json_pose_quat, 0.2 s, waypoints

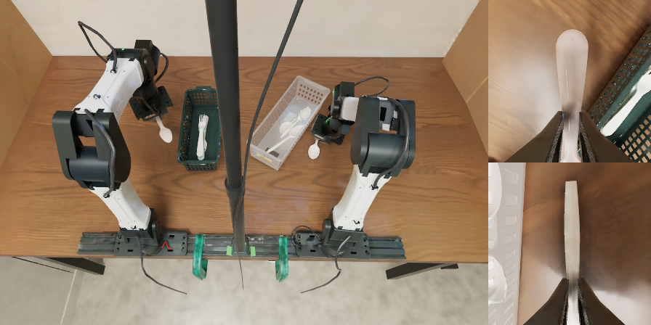R 361 -256 16, 26 17 -95, -36 -90 -26, 9. L 341 254 152, 14 9 -99, 49 -87 -1, 15. Camera -182 -16 838, 48 1 -88, 1 -100 -1
{"right": {"position": [0.361, -0.256, 0.016], "rotation": [0.109, -0.967, 0.201, -0.111], "gripper": 0.009}, "left": {"position": [0.341, 0.254, 0.152], "rotation": [0.024, -0.965, -0.251, -0.078], "gripper": 0.015}}

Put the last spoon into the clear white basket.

{"right": {"position": [0.358, -0.257, 0.012], "rotation": [0.102, -0.968, 0.206, -0.102], "gripper": 0.000}, "left": {"position": [0.348, 0.225, 0.171], "rotation": [0.012, -0.969, -0.217, -0.113], "gripper": 0.000}}
